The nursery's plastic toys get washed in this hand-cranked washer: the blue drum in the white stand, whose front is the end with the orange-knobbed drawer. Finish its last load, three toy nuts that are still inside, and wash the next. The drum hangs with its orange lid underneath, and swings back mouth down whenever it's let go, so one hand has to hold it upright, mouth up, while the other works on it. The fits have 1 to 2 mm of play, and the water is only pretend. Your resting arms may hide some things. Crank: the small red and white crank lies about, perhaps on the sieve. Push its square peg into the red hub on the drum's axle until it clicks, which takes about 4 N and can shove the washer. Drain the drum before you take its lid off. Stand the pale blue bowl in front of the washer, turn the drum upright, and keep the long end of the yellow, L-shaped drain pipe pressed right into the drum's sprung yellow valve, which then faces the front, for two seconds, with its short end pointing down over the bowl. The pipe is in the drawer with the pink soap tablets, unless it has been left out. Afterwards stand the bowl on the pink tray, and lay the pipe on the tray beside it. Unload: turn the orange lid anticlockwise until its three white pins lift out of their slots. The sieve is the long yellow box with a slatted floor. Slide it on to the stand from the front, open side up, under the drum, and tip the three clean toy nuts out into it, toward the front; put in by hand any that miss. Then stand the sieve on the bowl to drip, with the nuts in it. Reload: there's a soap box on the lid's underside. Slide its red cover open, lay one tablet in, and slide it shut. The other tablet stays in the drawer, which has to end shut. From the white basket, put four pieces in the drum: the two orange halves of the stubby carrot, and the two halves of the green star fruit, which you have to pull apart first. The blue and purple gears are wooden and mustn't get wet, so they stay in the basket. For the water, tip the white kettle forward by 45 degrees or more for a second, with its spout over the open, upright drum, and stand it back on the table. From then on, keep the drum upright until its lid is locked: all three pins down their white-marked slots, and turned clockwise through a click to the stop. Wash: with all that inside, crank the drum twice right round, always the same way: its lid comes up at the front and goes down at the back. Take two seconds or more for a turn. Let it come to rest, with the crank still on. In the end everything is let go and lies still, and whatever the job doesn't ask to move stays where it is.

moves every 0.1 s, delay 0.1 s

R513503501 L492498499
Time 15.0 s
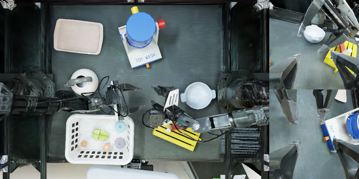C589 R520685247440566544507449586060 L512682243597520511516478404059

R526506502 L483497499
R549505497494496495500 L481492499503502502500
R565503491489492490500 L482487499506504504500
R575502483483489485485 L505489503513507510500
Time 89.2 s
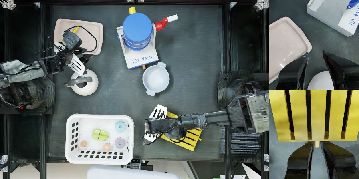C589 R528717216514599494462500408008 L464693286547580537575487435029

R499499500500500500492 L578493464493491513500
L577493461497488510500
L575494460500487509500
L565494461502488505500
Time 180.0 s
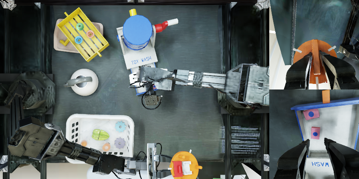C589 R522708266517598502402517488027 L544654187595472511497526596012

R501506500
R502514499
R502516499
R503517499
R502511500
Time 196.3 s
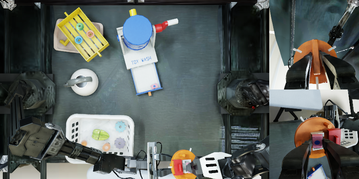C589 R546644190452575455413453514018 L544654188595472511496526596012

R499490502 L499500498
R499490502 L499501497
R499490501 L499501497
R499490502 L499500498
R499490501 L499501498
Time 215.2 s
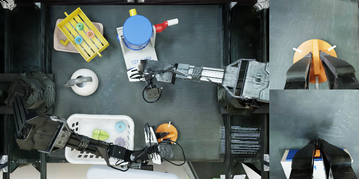C589 R515715271500600500403500474000 L542705201577561519523501403012

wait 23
R502490493 L500499501500500500519
R504481487 L500501502500499500519
R505475479493507502500 L500500500500500500515
R507476471486513505500
R510486468478521508514 L492492498
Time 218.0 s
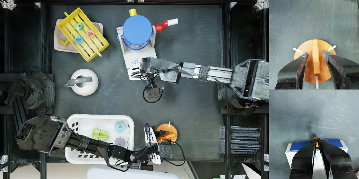C589 R515706270494600496402494483000 L542705201577561519523501403029

R512494468473525510513 L483487496
R512499471470527511522 L479475493502502500500
R511500472470527512514 L478465490504505499500
R510500472470528512521 L479454490510511501500
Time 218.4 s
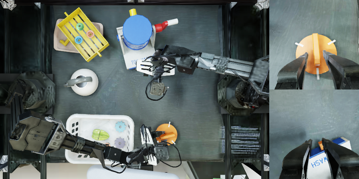C589 R519703267474592471404479520024 L536701199576562519521505402029

R509500471470528512514 L479447491516515502500
R509500472469528512521 L477439490522521503500
R509500473468529512514 L475436490525524504500
R509500474468529512515 L475435489526526505507
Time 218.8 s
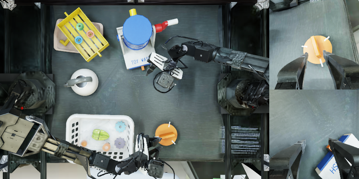C589 R523701263447573457422477557050 L529683196577561517494533406029

R510500475468529512509 L476438489526527505507
R510500475470527511505 L475442490526527505508
R510499477472525510500 L475443490524527504505
R507499479478517507500 L472448489523528504506
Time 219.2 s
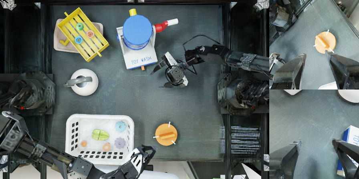C589 R527700260423550460449488585058 L520665194576564512459561433039

R506500482483512505500 L469454489523529505500
R504503484489505502500 L465465491522529506506
R503505486492502500500 L462475492522529507500
R501506486495500499500 L459486493522530508505
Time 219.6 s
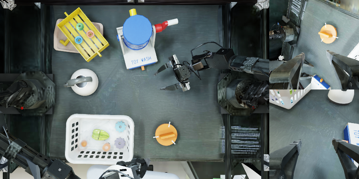C589 R528698259416541464459495591058 L509652191574568504435572476045

R502507485495499498500 L458496494523530509500
R502507485496498498500 L459503496522530510505
R502507485496498499500 L461509498522530510500
R502507486496498499500 L462513500521530511505
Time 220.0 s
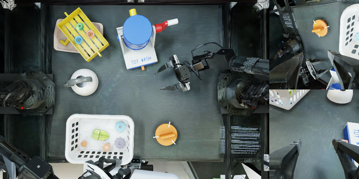C589 R528699258416541464459497591058 L495651190565576498427564526051

R501505490497498499500 L463518501521531511500
R500502496 L466522503520531512505
R500501498 L467526503520531513500
L470530506520531515500
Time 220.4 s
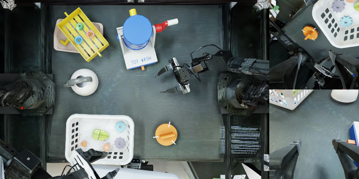C589 R528700256417540462458499591058 L483657191553585496439541568056

L471533508519532515500
L474537509517532517500
L477539512516531518500
L479541514515530519500
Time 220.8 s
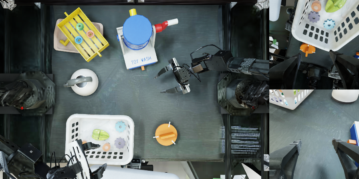C589 R528700256417540461458500591058 L474667194535594498471513595056

L478545513514531521500
L478549513511531523500
L478551514509530525500
L480552512507526525500
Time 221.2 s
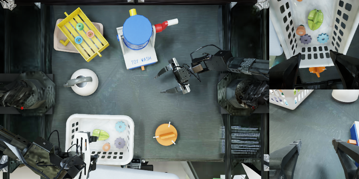C589 R528700256417540461458500591058 L467681198512599502512496599056

L483552510506523525500
L488543507504513517500
L491535505502504509500
L495521501500500504500
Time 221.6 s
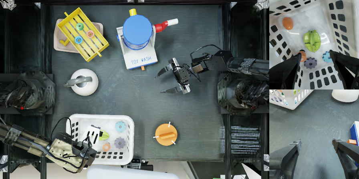C589 R528700256417540461458500591058 L463694201494600507533496594056

L496514501500499503500
L497509501500499503500
L496508501501499503500
L497507502501499503500
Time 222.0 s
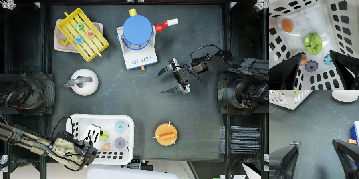C589 R528700256417540461458500591058 L463696200494600506533496594056

L497507502501499503500
L497505502
L498504501
hold
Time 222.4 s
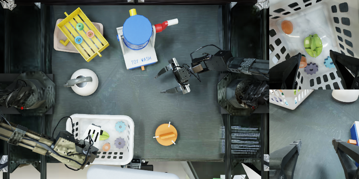C589 R528700256417540461458500591058 L462697201492599507532496595056

hold
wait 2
L498512499500499498500
L497524499499499495500
L497535499499499495500
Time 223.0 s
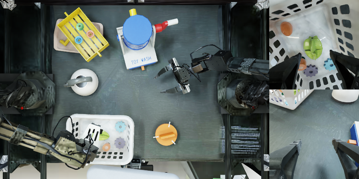C589 R528700256417540461458500591058 L461701201493600506530496595056

L497540499500500496500
L498532499
L498521499
L499510498
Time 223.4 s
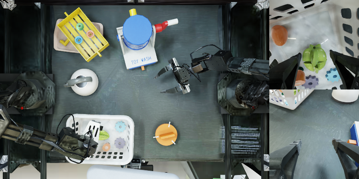C589 R528700256417540461458500591058 L461712202496600506530495595056

L499505497
L499501498
L499500498
L499499498
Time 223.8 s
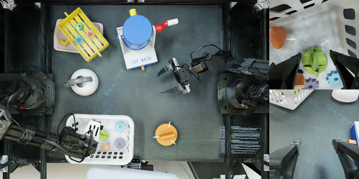C589 R528700256417540461458500591058 L461713202496600506530495595056

L499498498
L500498499500500500460
L500498499500500500460
L501498499499500500460
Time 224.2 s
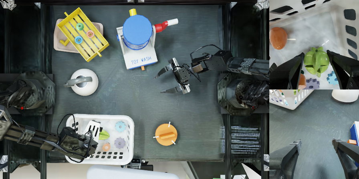C589 R528700256417540461458500591058 L460713202496600507530495595042

L500499499499500500460
L500499500500500500460
L500499499500500500460
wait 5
L501491499
L502483499
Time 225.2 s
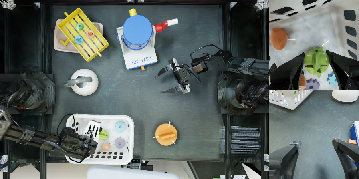C589 R528700256417540461458500591058 L460713202495600507530495595041

L503471497
L504463496498500498490
L505462497497500495490
L506464497495500493490
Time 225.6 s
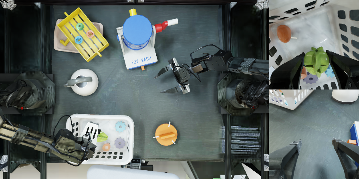C589 R528700256417540461458500591058 L460703201496600506529495595041

L510457503493497490490
L513448508491494487490
L523444523491487486490
L531445536491481487490
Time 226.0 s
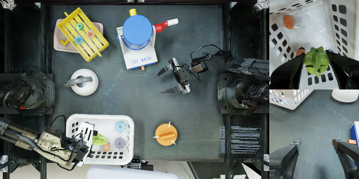C589 R528700256417540461458500591058 L463687203509600497524500597041

L541459549493476491490
L548470555495474494490
L553489558498473499490
L557502558499474502490
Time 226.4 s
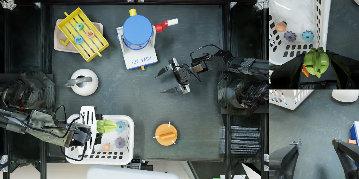C589 R528700256417540461458500591058 L477675221518598496495505600041

L556522553499477507490
L556535549499479510490
L549549539500483512490
L545558532500486513490
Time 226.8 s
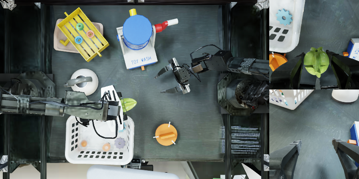C589 R528700256417540461458500591058 L495686238507600499470504595041

L539558526500489511490
L536554523499490509490
L529537518499494505490
L522524514500496502490
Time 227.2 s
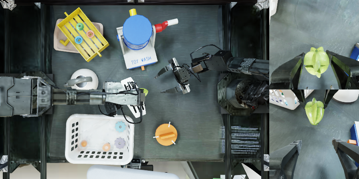C589 R528700256417540461458500591058 L506706245494600498460500592041

L514509508
L508502505
L505498505
L505498505
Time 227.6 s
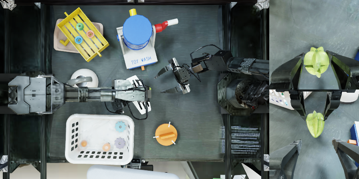C589 R528700256417540461458500591058 L508708246494600498459499591041

L504498506
L504498505
L503498505
L503498503
hold
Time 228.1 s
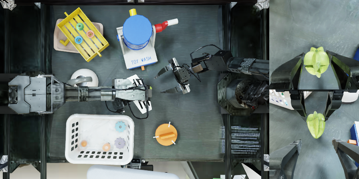C589 R528700256417540461458500591058 L509708247495600498458499591041

hold
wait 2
R492504497
R484507494
R474512489
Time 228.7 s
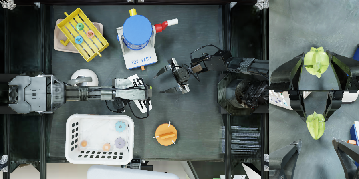C589 R526701255417540462458500591058 L509708247495600498458499591041

R467515487
R472513488
R479510491
R487506495
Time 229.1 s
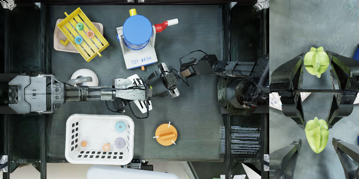C589 R517706251417540461458500591058 L509708247495600498458499591041

R491503498
R496501498
R499500499
R500500500
